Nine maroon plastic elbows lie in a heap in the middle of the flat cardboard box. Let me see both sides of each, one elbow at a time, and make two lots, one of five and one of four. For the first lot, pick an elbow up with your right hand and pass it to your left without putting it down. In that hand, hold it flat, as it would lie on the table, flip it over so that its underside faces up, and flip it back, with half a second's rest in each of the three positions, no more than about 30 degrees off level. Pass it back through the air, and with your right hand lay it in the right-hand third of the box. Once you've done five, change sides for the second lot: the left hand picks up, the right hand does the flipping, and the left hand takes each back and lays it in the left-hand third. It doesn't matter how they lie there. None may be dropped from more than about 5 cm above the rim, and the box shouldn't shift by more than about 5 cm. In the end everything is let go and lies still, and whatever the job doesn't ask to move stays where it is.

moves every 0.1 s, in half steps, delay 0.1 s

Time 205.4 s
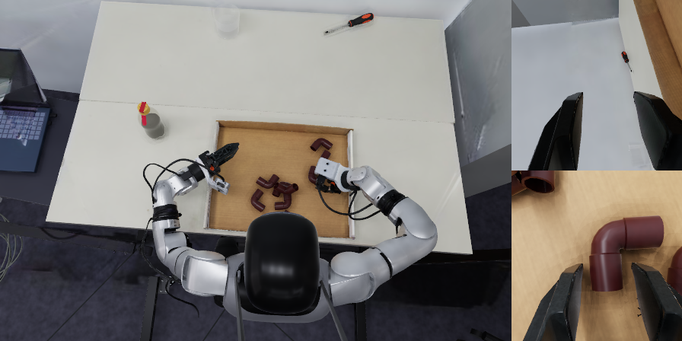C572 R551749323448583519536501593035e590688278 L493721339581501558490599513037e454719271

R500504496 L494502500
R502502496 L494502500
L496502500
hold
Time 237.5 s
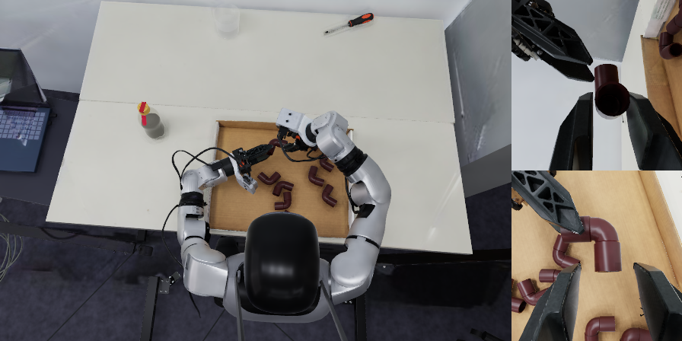C572 R524718340449585513534506594037e566684299 L516721338592494540509599494022e466721280

R488534505
R494522502498500498473
R498514500498500498473
R500510498498500498483
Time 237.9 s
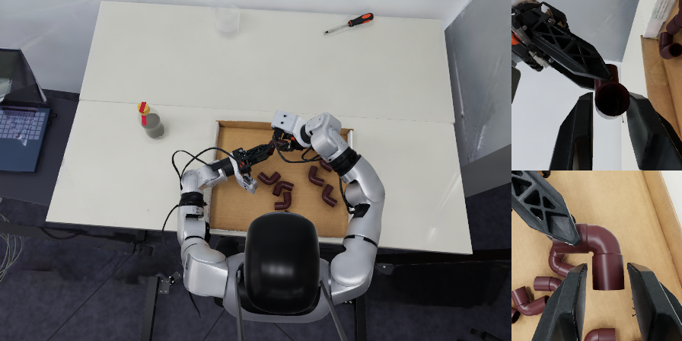C572 R522722341449585513534507594025e564686299 L516721338592494540509599494022e466721280

R500508498498500498489
R500508498500500498489 L498500498500500500518
R500508498500500498489 L496500498500500500518
R511510483 L472500491502498502512
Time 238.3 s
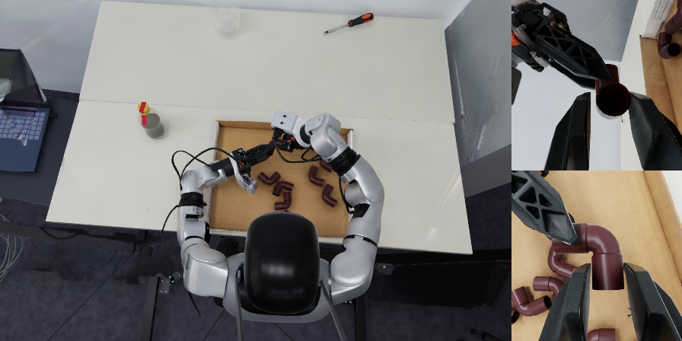C572 R522723341450586513534506594022e564686299 L516722338592495540508599494031e465721280

R522514469 L449500489504494504500
R541524436502498502490 L429496488510490505500
R556528415504500504490 L422492494514486507500
R565532391506496506490 L430492504517482513500
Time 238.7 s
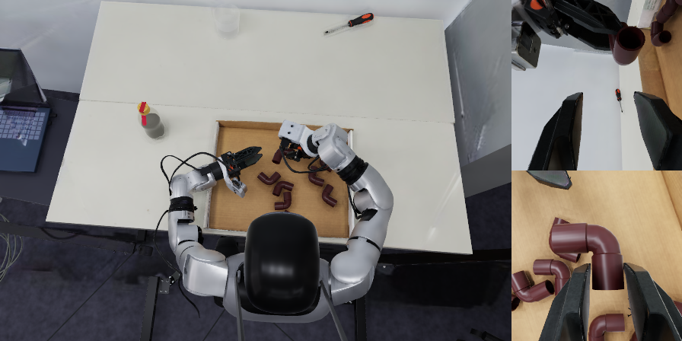C572 R531729332452587513537506593022e574691291 L505722336590497544504600498038e460720276

R572530382508496508490 L441494513519478515500
R578532380510496505490 L451492519519478515500
R570526388514492507490 L451494523519478517500
R557532405514492507490 L461494518515484513500
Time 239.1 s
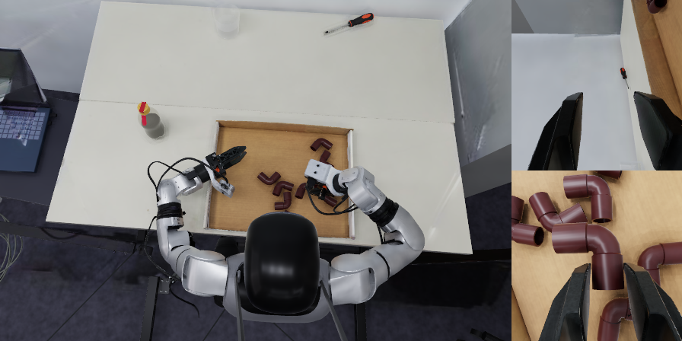C572 R545737312451586513538507592022e589698273 L497722337585499552496600507038e456719273

R550534425516494507490 L469496514510486509500
R526530461514494507490 L480498507504492504500
R517530485512496501490 L488500505502494502500
R504526502508496502490 L492500504
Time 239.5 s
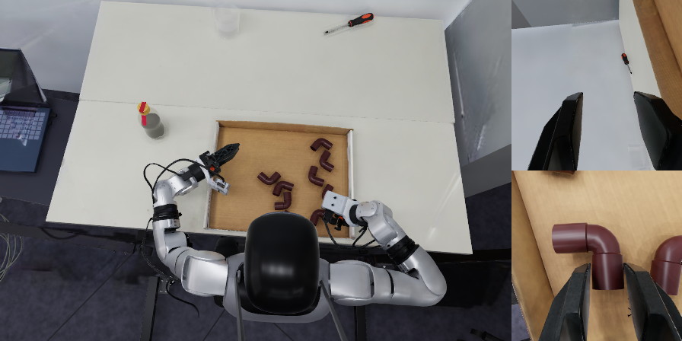C572 R554744299448584517536504593022e595696253 L493721339582500557491599512038e454719272

R504532494 L492500504
R501524490498500500515 L494502502
R501516490498500500515 L494502502
R499508490496500500511 L494502502
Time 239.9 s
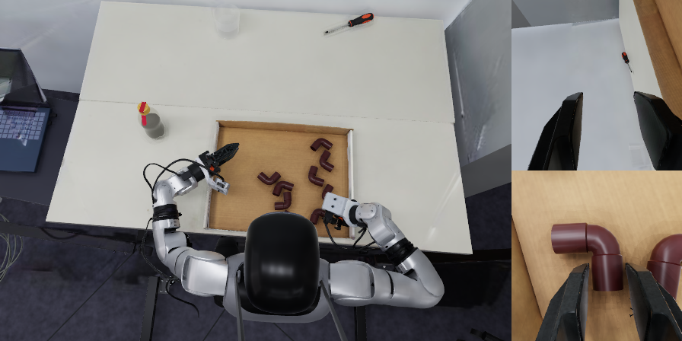C572 R554748300448583519535501594029e595698252 L493721339582500558490599513038e454719272

R499506490
R499506490
R499506490
R500504492
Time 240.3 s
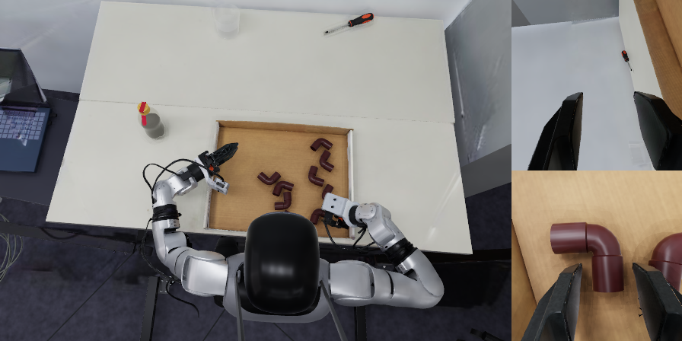C572 R554749299448583519535501594035e594698252 L492721339581500558490599513038e454719271

R500502494
R500502496
hold
hold
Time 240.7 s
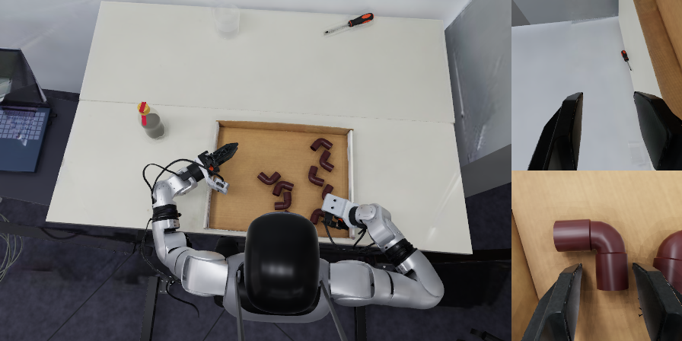C572 R554749299448583518535502594035e595698251 L492721339581500558490599513038e454719271

hold
R504488502504498500500 L504502498492500506500
R508476502508498500500 L508506496483500511500
R507452518528490499500 L518508491465502522500
R504436534544484498500 L523512487449502531500
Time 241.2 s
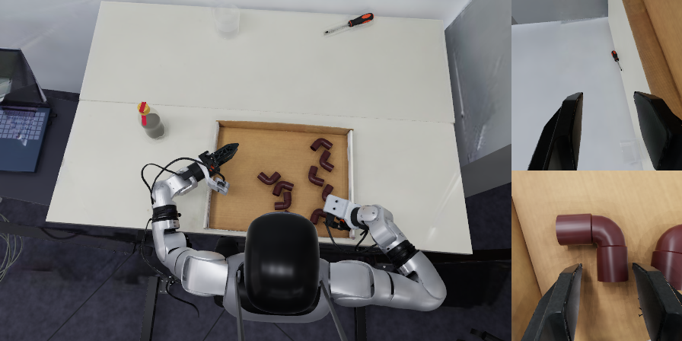C572 R556747298448583519534500594035e595696250 L493723339580510559484599505038e454719272

R495434556566476495500 L533518480434502539500
R488438573582472492500 L541518478422502544500
R478444583596466491500 L547524472412502551500
R476448585602464491500 L546534466403502555500
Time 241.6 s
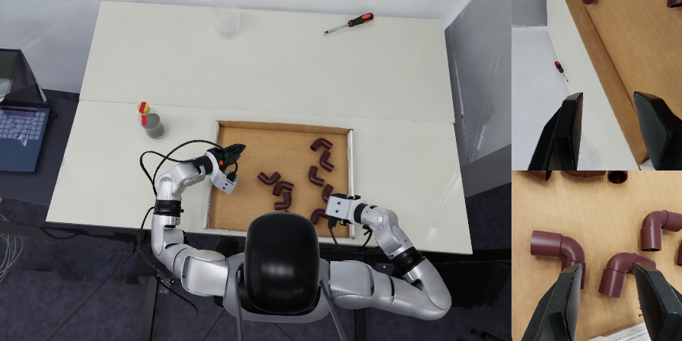C572 R555738307446573542522464591035e595695246 L497727338571552547458585468038e453715276

R474452585606462489500 L542542462401500557500
R470452582607460487500 L536544462401498557500
R472458574601460487500 L526546465411498553500e554424583
R471464568595462487500 L520540467418498550500
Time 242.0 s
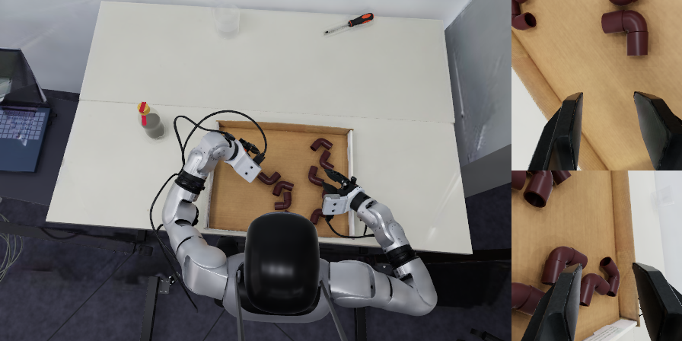C572 R550728324438539568503415552035e592703249 L505731333547588507436540434038e460706291

R477474555581466488500 L511538471436496539500
R478480547573470488500 L509530478449496531500
R486490533554478491500 L501520486471498518500
R489494525538484494500 L500506494488500507500
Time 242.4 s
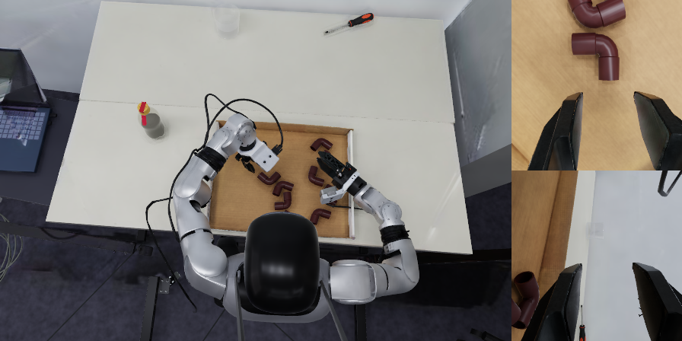C572 R546722335427508567492400502035e588709261 L507736329526593476433500426038e469694301

R497498512520490497500
R498496506510494497500 L506494502e500480504
R498494500 L506494502e502480504
R496490502 L504494504
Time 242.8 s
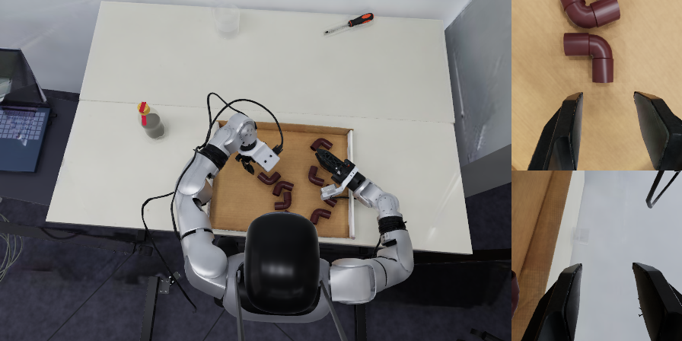C572 R546723337423502564489401490035e586709266 L507737329525593473433496426038e470692302

R498490502 L504496502
R498488502 L502496504
R498492502 L500496502
R498494502 L500496502
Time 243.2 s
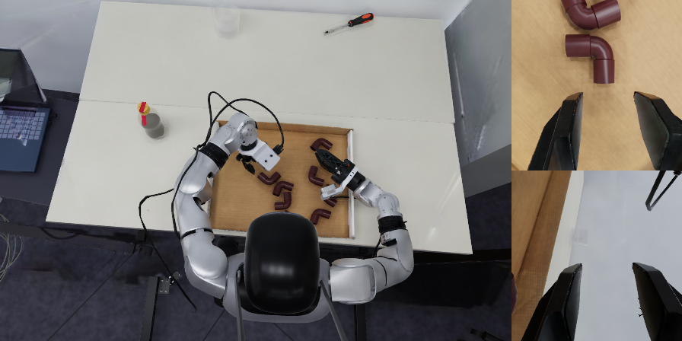C572 R545722337423502563489401490035e586709266 L507737329525593472433496426038e470690302

R498496502
hold
hold
hold
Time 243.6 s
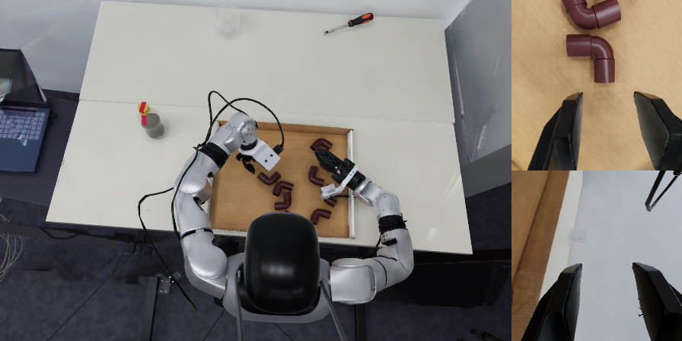C572 R545722337422501563489401489035e586709266 L507736329525593473433496426038e470690302

hold
L502508498498500500500
L504516496
L508530494496500500500
L509544488
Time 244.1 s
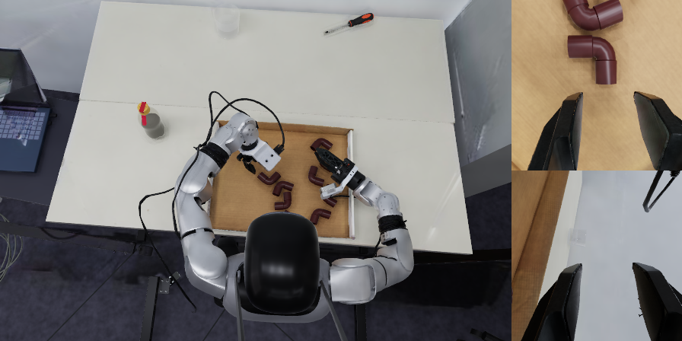C572 R545722337422501563489401489035e586709266 L508738329525593472433496426038e471691302

L509552486
L509554486e508512500
L509548486e508508500
L509542484
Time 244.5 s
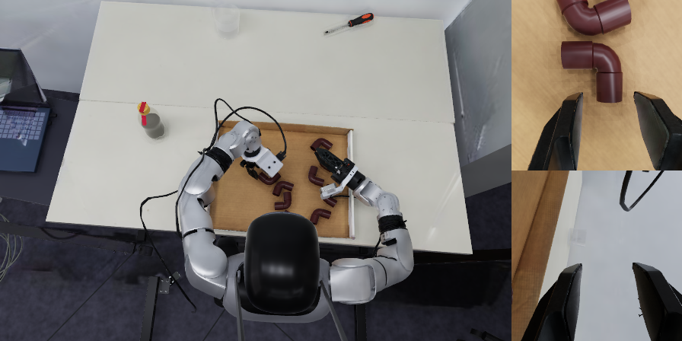C572 R545722337422501563489401489035e586709266 L510745327525593472433496426038e472694302

L505526490498500500473
L502516492496500500473
L500508496498500500484
L500508496498500500489
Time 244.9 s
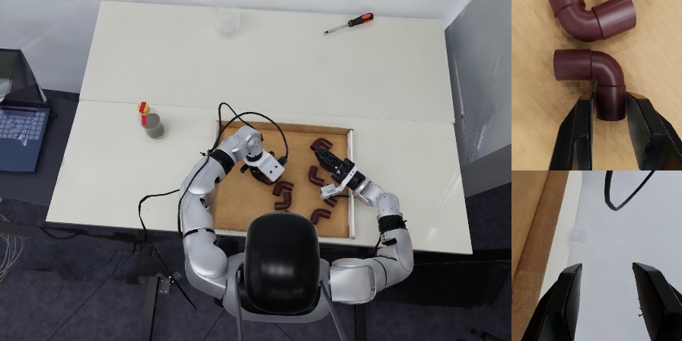C572 R545722337422501563489401489035e586709266 L511749326525592471432496427022e473694302

R494500496498498500500 L500504496498500500489
R488500495498496500500 L498498496498500500489
R471502489498490502500 L508460500502476498490
R457504484498484502500 L514422503506454496490
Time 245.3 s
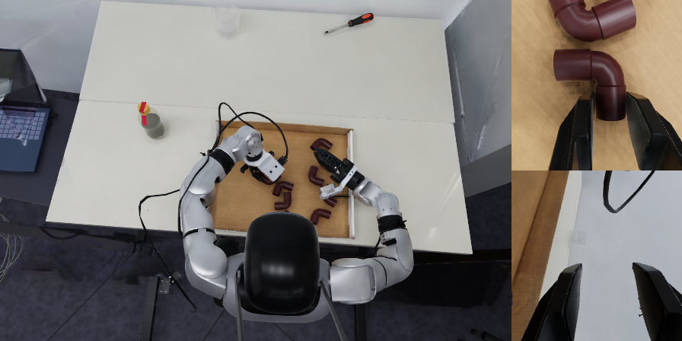C572 R544722337422501562490401489035e586709266 L511748326526592472433496425022e472693302

R449504481496480500500 L534390506514424491490e446430495
R445506479496480498500 L542382506515406489490e466432494
R453506480496482498500 L534410502512410491490
R461504484498486500500 L526438499510422492490
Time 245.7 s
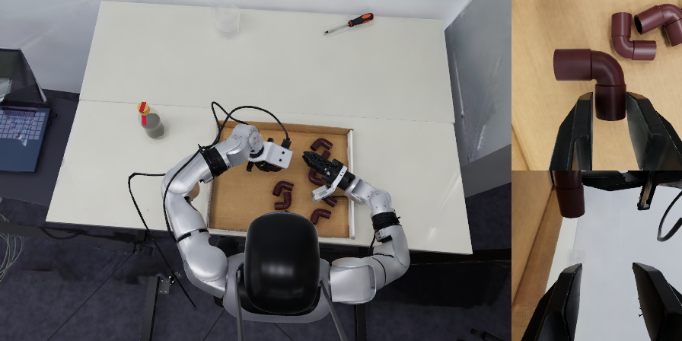C572 R535722334415501552493401490035e584710268 L516729328538592498479506402022e465683301

R479504489498492500500 L512464503508452496490
R490504495 L506480502504478498490
R496502498 L500492504502494498490
R498502498 L502492504
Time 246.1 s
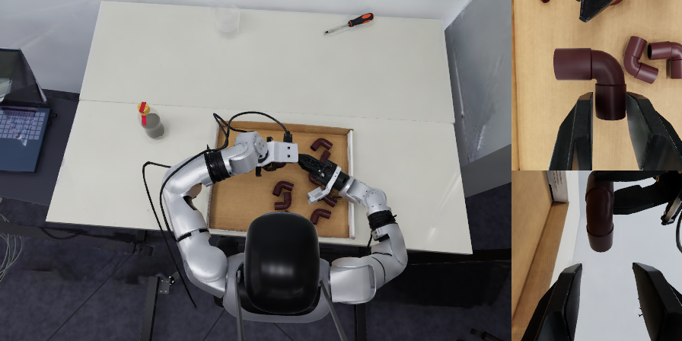C572 R532722332413501550494401491035e584711269 L517725328539592508499509400022e465682301

L502492504
L502494504
L500496504
hold
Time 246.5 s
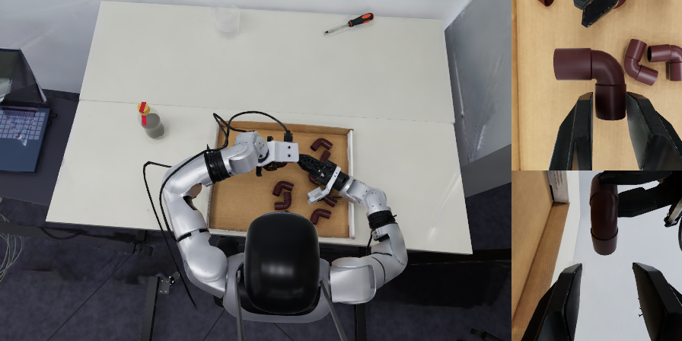C572 R532722332413501550494401491035e584711269 L518725328540591508499509400022e465682301

hold
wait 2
R494502502500498502500
R488502505502498504500
R479502511504496508500
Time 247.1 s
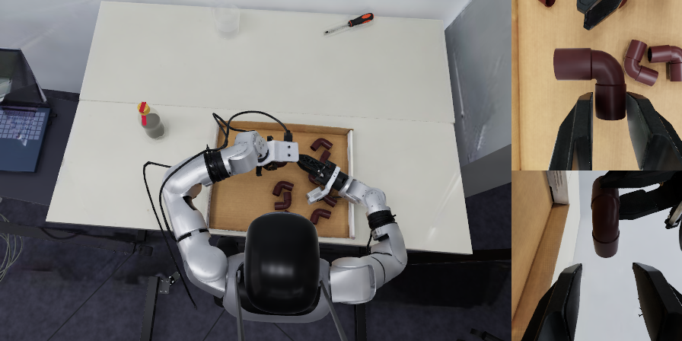C572 R531722332413501549494401491035e583711270 L518724328540591508500509400022e465682301

R473502515505498510500
R469502520502498506500
R469502522
R471500520
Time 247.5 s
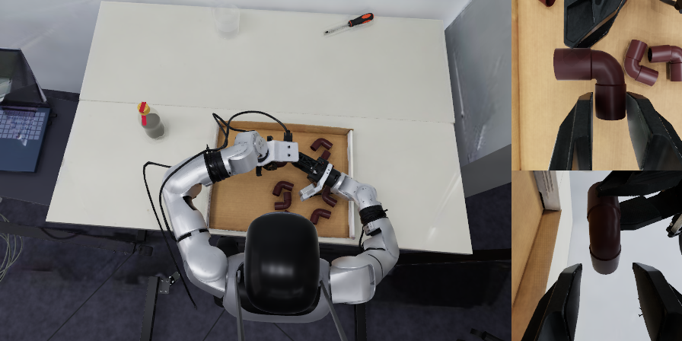C572 R526722335412495547499401489035e580713273 L518724328540591508500509400022e465682301

R475502515
R487502511500502500475
R494502506500502500475
R498502504500500500484
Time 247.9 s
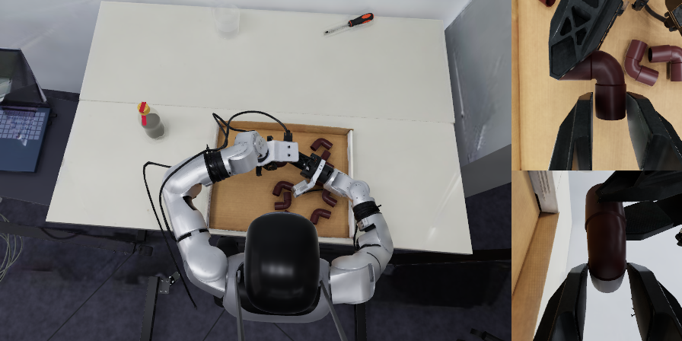C572 R522722337412495547499401489024e577713275 L518724329540591508500509400022e465682301

R498500504502500500489
R498500504502500500489 L500498500500500500517
R500500502500502500489 L500498498500500500517
L492482496500500496512
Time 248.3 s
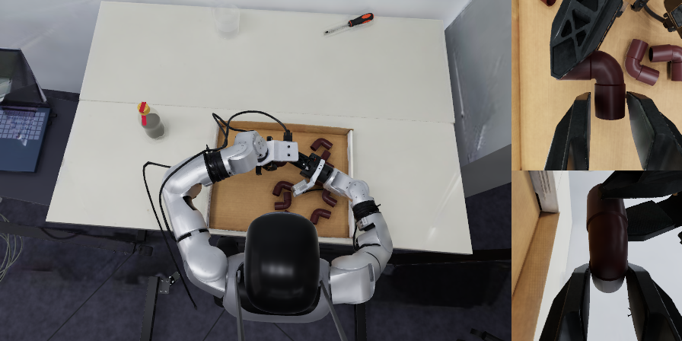C572 R522722337412495547499401489022e577713276 L518724329540591509500509400031e464682301

L482466495501502490500
L476458493501504480500
L479456489503506472500
L489472487502508468500
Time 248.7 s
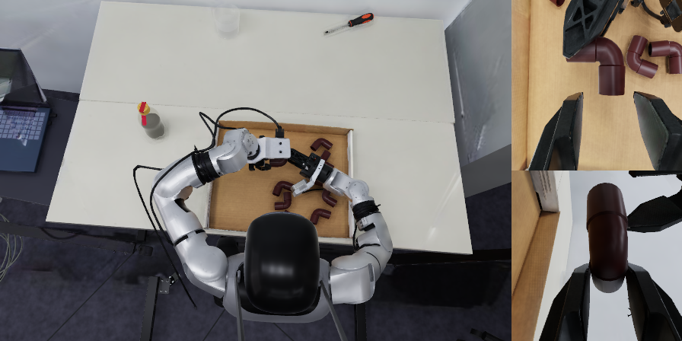C572 R522722337412496547499401489022e577713276 L513719329546588510501511401037e459681298

L493484490502508466500
L502490494505508472500
L502490498505506478500
R500500500484498509490 L504492498503504486500
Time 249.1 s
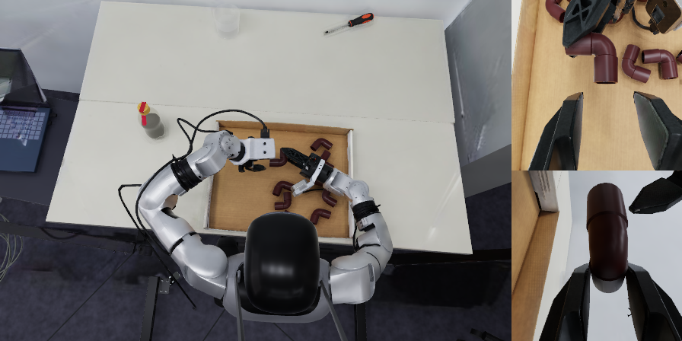C572 R522722337412495547499401489022e577713276 L511718328560579510501511401037e452684293

R500500500467496520490 L504494498502504492500
R500500500426494542490 L504496498
R500496502397492559490
R500488500364490581490
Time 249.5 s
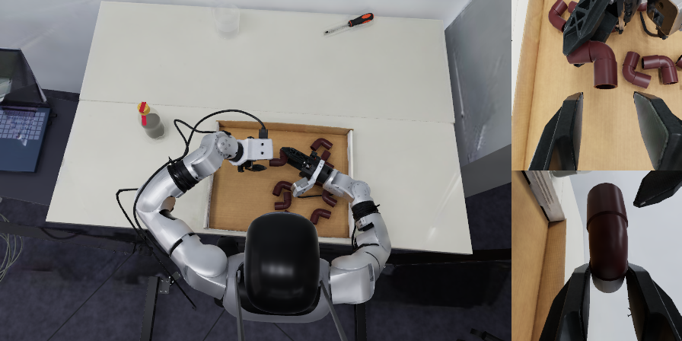C572 R522723337412496548513402517022e576714275 L511717328564576510499513401037e451685292

R502490498342490592490
R500496496323488603490
R494496494313484608490
R490500491315482608490
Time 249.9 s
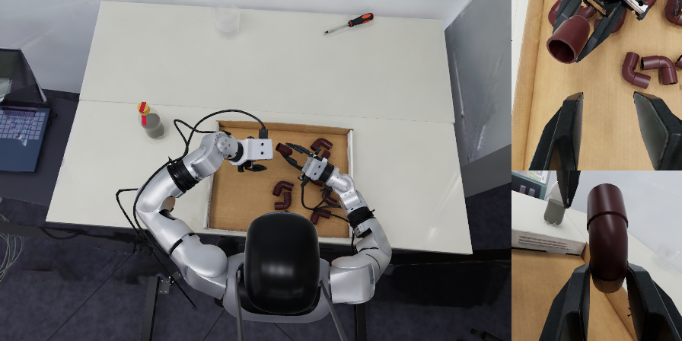C572 R523722339414494551550473582022e576715273 L511717328564576509499513401037e450685292

R489502489319482605490
R492498490340484592490e491498516
R494492492358486583490
R498494494397488559490
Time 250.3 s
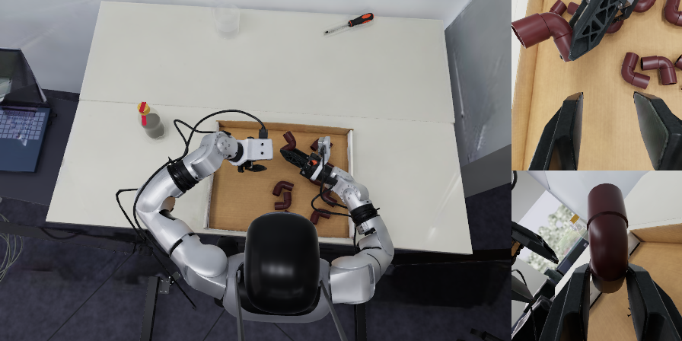C572 R522723338414496551527580553022e577714274 L511717327564576509499513401037e450685292

R502492496428492544490
R500494500463496522490e484508507
R500496502485498511490e486508503
R500496502
